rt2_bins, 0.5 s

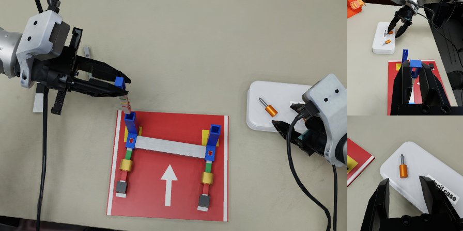R 368 -159 66, 48 62 -62, 79 -62 -1, 38. L 302 92 204, 5 -96 -26, -100 -6 2, 13. Camera 99 -29 689, 34 8 -94, 23 -97 0

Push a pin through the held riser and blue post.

0 135 136 114 130 128 127 138 128 128 128 128 128 128 255
